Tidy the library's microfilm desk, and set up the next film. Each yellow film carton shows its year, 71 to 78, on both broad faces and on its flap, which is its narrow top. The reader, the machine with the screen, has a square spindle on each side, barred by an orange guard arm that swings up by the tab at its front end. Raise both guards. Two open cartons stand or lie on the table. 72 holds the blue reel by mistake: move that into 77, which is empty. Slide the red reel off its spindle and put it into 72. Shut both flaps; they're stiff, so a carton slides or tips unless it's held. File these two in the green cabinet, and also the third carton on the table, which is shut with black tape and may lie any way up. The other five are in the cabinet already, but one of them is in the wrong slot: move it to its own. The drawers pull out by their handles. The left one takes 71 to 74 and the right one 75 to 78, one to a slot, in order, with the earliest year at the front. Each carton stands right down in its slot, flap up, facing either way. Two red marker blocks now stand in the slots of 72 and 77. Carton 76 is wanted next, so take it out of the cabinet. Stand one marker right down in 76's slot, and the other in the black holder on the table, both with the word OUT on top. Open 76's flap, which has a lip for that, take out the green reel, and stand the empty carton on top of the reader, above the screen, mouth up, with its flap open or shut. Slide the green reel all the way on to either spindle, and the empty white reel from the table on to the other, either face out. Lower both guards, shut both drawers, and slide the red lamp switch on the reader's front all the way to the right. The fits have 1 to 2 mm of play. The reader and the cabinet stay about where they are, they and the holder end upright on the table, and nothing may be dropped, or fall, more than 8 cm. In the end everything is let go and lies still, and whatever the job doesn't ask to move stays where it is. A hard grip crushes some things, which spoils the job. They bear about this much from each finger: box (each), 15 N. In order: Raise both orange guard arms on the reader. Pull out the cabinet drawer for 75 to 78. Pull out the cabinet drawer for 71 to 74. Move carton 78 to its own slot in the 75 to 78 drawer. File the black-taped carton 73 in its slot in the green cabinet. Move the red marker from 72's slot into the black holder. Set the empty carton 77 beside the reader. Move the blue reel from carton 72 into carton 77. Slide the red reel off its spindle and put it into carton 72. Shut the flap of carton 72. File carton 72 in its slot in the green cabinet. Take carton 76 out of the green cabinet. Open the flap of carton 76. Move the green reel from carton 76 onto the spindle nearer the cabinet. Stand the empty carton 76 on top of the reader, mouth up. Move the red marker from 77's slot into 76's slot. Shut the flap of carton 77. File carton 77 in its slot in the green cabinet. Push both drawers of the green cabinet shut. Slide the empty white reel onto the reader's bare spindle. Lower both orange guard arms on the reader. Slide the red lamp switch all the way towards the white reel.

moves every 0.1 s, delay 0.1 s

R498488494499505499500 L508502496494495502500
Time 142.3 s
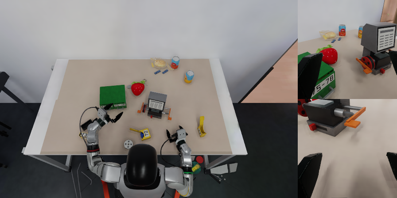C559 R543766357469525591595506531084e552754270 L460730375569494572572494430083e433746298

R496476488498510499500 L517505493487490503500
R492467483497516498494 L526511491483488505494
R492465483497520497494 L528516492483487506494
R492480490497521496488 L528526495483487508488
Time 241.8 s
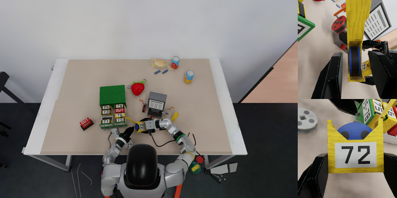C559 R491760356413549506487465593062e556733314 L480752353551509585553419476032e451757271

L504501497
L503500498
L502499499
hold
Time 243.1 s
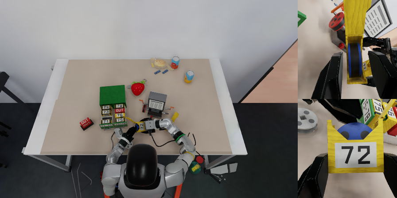C559 R491760356413549506487465593062e556733314 L484754355552507585553419474032e453758272

L506504506
L505503505
L503501503
hold
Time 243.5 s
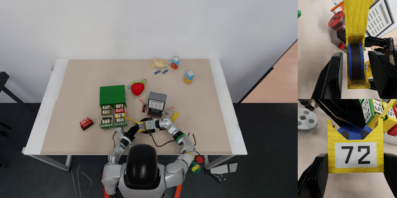C559 R491760356413549506487465593062e556733314 L486755356552507585553419474032e454758273

L501500501501500500495
L501500501501500500495
L501500501501500501494
L500501500500500501494
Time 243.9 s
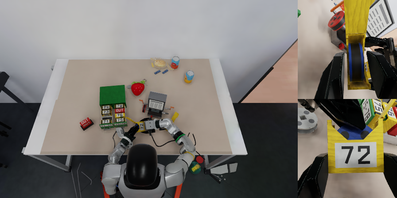C559 R491760356413549506487465593062e556733314 L486755356551506586553419474027e455758273

L500500500500500500494
L500500500500500500494
L500500500500500500494
L500500500500500500494
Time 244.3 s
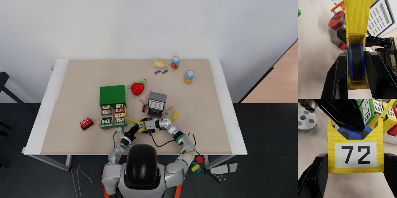C559 R491760356413549506487465593062e556733314 L486755356551507586554420474019e455758273

L500500500500500500494
L500500500500500500495
L500500500500500500495
L500500500500500500507
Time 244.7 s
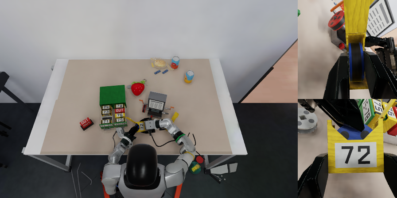C559 R491760356413549506487465593062e556733314 L486755356551507586553420474017e455758273

hold
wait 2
L495498498
L491495496
L488493495
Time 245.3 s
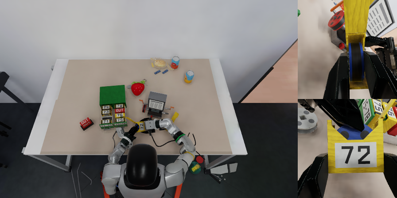C559 R491760356413549506487465593062e556733314 L486755356552507585553420474017e454758273

L486492494
L486492494
L486492494
L486492494
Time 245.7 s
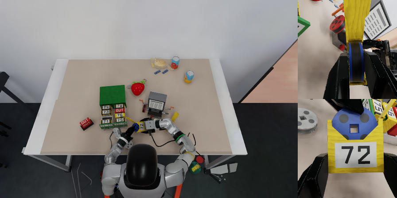C559 R491760356413549506487465593062e556733314 L482752354552507585554420474017e451757272

L485492493
L482490492
L480489491
R511495502499505500500 L485491494
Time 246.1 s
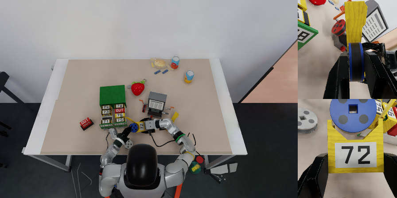C559 R491760356413549506487465593062e556733314 L476750352552507585554420474017e448756270

R523491503499509500500 L492495497
R532488504499512501500 L496498499
R534486503500513502500 L497499499
R533486504500513502500 L498499499
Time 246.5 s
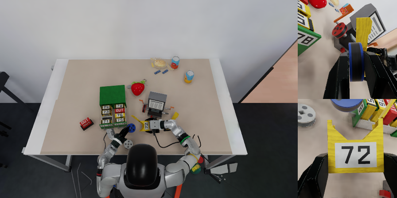C559 R500758357414549515497466594062e562731310 L474748351552506585553419474017e446755270

R534486503501513502500 L502495500499502505500
R536487504501514502500 L507491501499505509500
R537488504501514502500 L510487502499507512500
R537489504501514502500 L512487502499507512500
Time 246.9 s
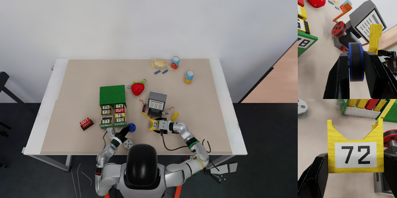C559 R514754357418549530514466593062e570727301 L475746352554511583558423472017e443755272

R539490504501514502500 L513488501499506512500
R539491504502514502500 L513489501499506512500
R540491504502514502500 L516490502498506513500
R541492504502514502500 L518491502498506513500
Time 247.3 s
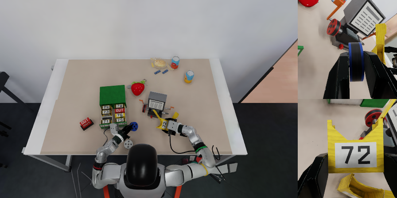C559 R528752357423548543530466589062e575722293 L480741352558519579567434467017e438753281

R542493505502515501500 L519492502498506513500
R544494506503515501500 L521495502498505513500
R545495506503515501500e504495484 L525497503498504514500
R545495506503515501500e503496486 L526499503498503514500
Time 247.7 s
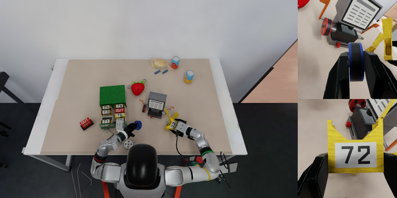C559 R541751357431546556544466583062e577718287 L487738353560529575575446461017e436750294

R545495506502515500500 L531504504498503515500
R545495506502515499500 L535508505497502515500
R543496505502515499500 L535510506497502514500
R539497504501513499500 L533513506497502515500e523489532
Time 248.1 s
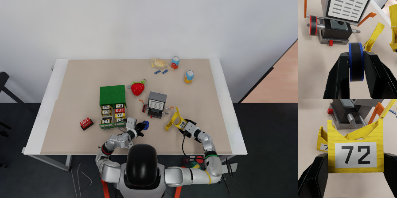C559 R555751357441544567558465574062e578717283 L500738353558539571580459457017e442747307

R536497504501512499500 L534515507497503516500
R531498504501510499500 L531513506498502515500
R521500502500507499500 L532512506498504516500
R512500501500504499500 L530511507498505517500
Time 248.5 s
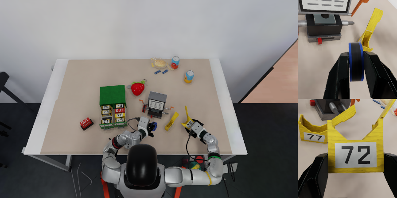C559 R565750358449543574566465566062e578716282 L512742353555551566583473452017e452743317

R507501499 L523508507498504513500
R507501499 L519509506498503512500
R507501499 L518506505498504512500
R507500500 L519503505499505511500
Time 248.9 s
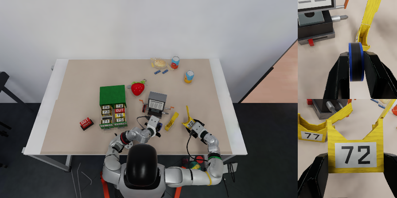C559 R566750358450543575567465565062e578716282 L521745353550561562583486446017e460738322

R505500500 L512502505499503508500
R503500500 L510501505499502507500
L510499504500503506500
L510498504500503505500
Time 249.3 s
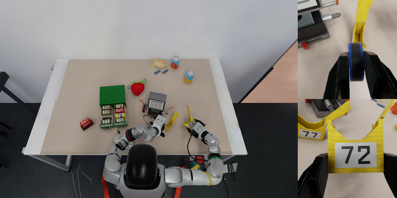C559 R567750358451544576568464564062e578716282 L526747353546567558581494442017e466733325

L509498504500502504500
L509496504500502504500
L509496504500502504500e516494500
L508496504500502504500e516496499
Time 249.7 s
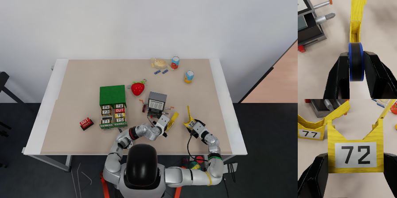C559 R568750358451544576568464564062e578716282 L530748353544571555579499438017e469731326

L505495505
L498495509502498502500
L500493506
L501493505
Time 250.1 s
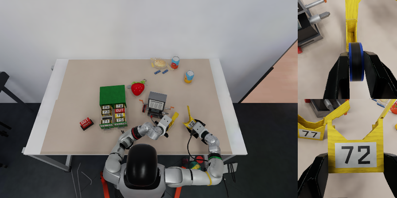C559 R568750358451544576568464564062e578716282 L531749353543573553577500436017e473730325

L501493505
L501492505502499499500
L500494504
L500497502
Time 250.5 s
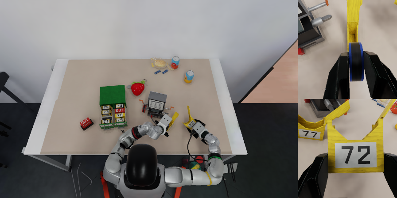C559 R568750358451544576568464564062e578716282 L531747354543572554578501437017e473730325

hold
hold
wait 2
L505501506
L510502512501501500500
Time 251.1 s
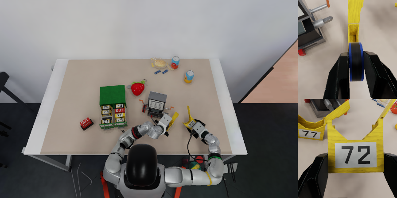C559 R568750358451544576568464564062e578716282 L531747354543572555578501437017e473729326

L513503517501502500500
L513505518
L512507517500502501500e512490500
L510508514e511492499
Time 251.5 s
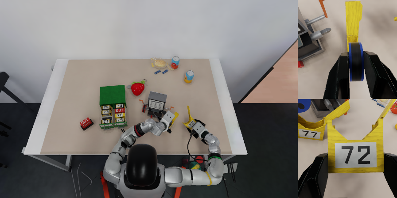C559 R568750358451544576568464564062e578716282 L537747359545571554576501435017e476725326

L507507512
L504506510
L503508507
L504508505
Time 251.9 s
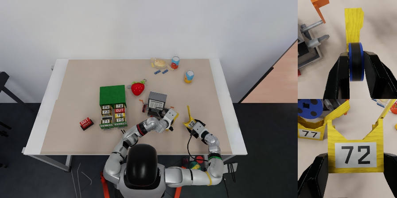C559 R568750358451544576568464564062e578716282 L539750363545572553576501435017e479723326

L503505505
L502506503
L501507502
L500506501
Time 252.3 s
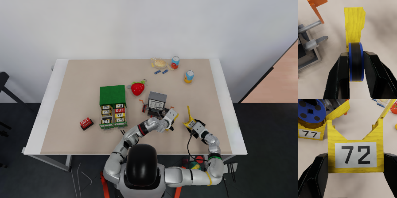C559 R568750358451544576568464564062e578716282 L540752364545572553576501435017e480722326

L500505500
L500504499
L500502500
L500502500
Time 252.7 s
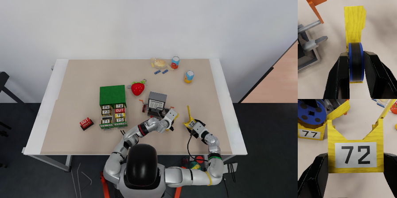C559 R568750358451544576568464564062e578716282 L540752364545571554576501435017e480723325

L500502500
L500502500
hold
hold
hold
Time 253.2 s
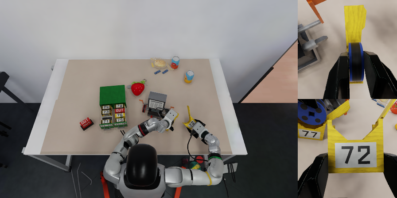C559 R568750358451544576568464564062e578716282 L540753364545571554576501435017e480723325

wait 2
L499502499
L499505499
L499505499
L499505501
L500505501
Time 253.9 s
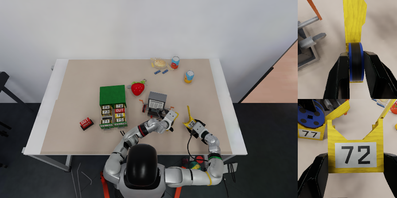C559 R568750358451544576568464564062e578716282 L540755364545572553576501435017e480724325

L499505502
L499507501
L499508501
L499505501
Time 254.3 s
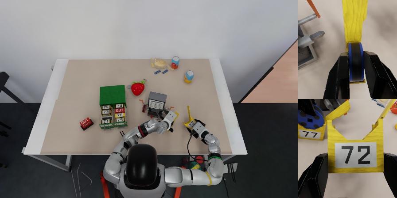C559 R568750358451544576568464564062e578716282 L540757364545572553576501435017e479725325

L500505501
L500507501
L499507501
L499507500
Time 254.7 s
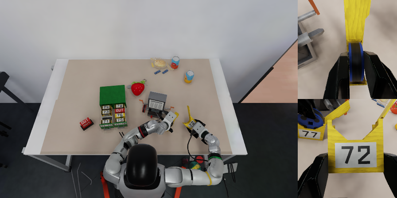C559 R568750358451544576568464564062e578716282 L540759364545572554576501435017e479726325

L500507500
L501505501
L500506501
L500507500
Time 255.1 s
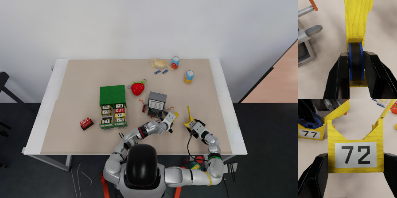C559 R568750358451544576568464564062e578716282 L540762364545572554576501435017e479727324

L500506500
L500503501
hold
hold
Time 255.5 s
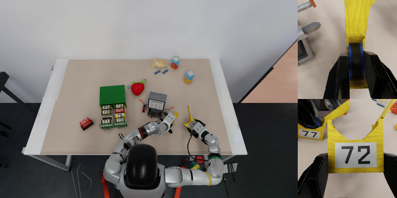C559 R568750358451544576568464564062e578716282 L540763364545571554576501435017e479728324

hold
hold
L500500500500500500514
L500500500500500500511
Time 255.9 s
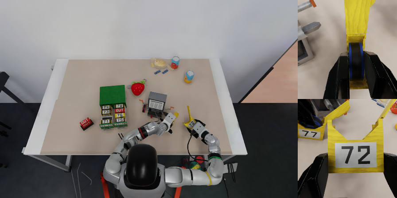C559 R568750358451544576568464564062e578716282 L540764364545571554576501435019e479728324

L500500499500500500506
hold
hold
hold
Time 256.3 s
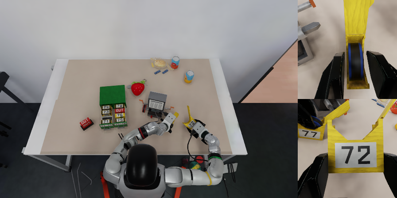C559 R568750358451544576568464564062e578716282 L540763364545571554576501435028e479728324

L499491498
L498482497
L493478498501499499500
L487478502503497498500
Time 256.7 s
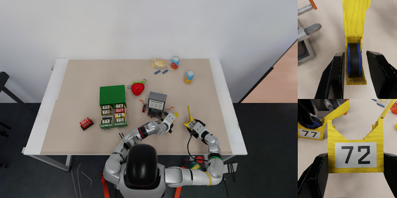C559 R568750358451544576568464564062e578716282 L539761363544571554576502435028e478728324

L476484508507493496500
L469490511510491494500
L473492511510492494500
L473489512512492494500
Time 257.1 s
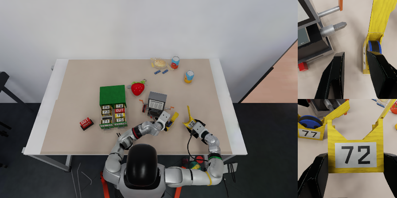C559 R568750358451544576568464564062e578716282 L530757367542566563581503442028e471732325

L469490515513490495500
L470491514512491495500
L471490514512491495500
L468491515513490494500
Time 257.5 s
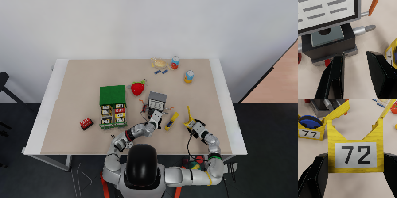C559 R568750358451544576568464564062e578716282 L520755372538554575588505452028e461737323

L470492514512491495500
L472491513512491495500
L474491513511492495500
L474493512511492495500
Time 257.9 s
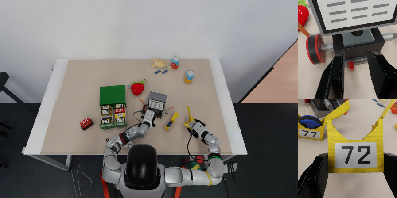C559 R568750358451544576568464564062e578716282 L509754377532542585593505463028e454740320

L479493510509494496500
L483493508508495497500
L485494507506496498500
L487495506505496498500
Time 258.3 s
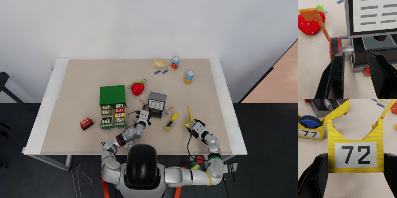C559 R568750358451544576568464564062e578716282 L502753380527533590595504470028e450742317

L488496506504496498500
L489496506504496498500
L488496506504496499500
L488497505504496499500
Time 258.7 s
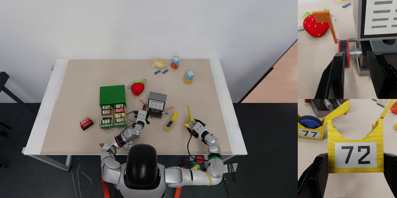C559 R568750358451544576568464564062e578716282 L499753381525529592596502474028e449743316

L489497505504497499500
L492497504503498500500
L494497503
L496498502
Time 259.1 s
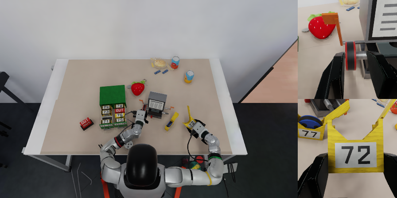C559 R568750358451544576568464564062e578716282 L497752382523526594597502476028e448743315

L496498502
L496499502
L496499502
L497499502
L498499501
hold
